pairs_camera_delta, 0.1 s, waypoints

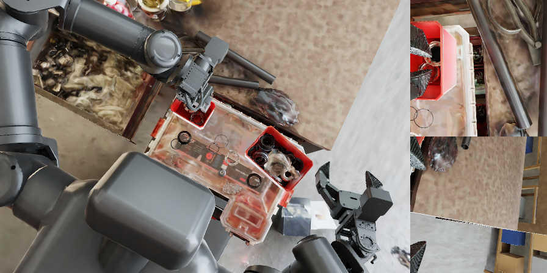R 365 67 878, 21 -70 69, 97 24 -5, 95. L -26 -95 990, 0 14 99, 85 52 -7, 19. Camera 1061, 0 -14 -99

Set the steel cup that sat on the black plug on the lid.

L: position x=-2 y=+6 z=+27 rotation rx=+0.3 ry=+0.5 rz=+0.1 grip=+1
